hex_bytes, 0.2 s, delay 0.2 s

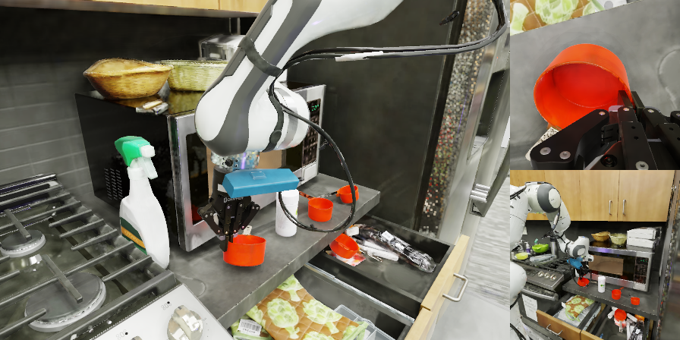R -56 390 559, -11 99 -10, -84 -14 -53, 5. Camera 451, 0 38 93, 100 -1 0

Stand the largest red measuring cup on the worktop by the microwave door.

800809800800800800FFF
